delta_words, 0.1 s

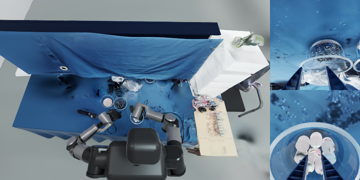R 17 1320 250, 0 100 0, 75 0 -66, 23. L -162 1250 301, 22 87 44, -90 1 44, 40. Camera 1363, 0 92 38, 100 0 0

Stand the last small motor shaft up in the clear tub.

R down 2 near 1 tipnear 1 open 15 L right 0 tipaway 0 open 1
